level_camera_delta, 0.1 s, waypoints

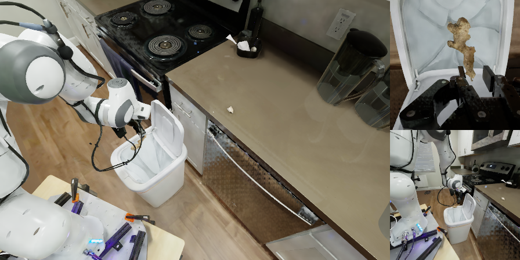R -275 844 542, 0 100 0, -63 1 78, 32. Camera 679, 0 83 56, 100 0 0

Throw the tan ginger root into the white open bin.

R499495499500500501540
